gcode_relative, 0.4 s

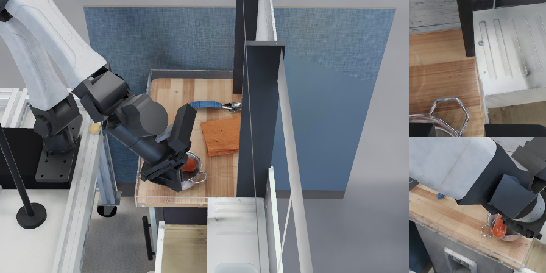R 264 -141 32, 68 -11 -73, -16 -99 -1, 6. Camera 329 -830 881, -1 70 -72, 100 1 0

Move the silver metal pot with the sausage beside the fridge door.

G91 G1 X-2.6 Y1.7 Z-2.0 A0.1 B0.0 C-0.1 S22.9
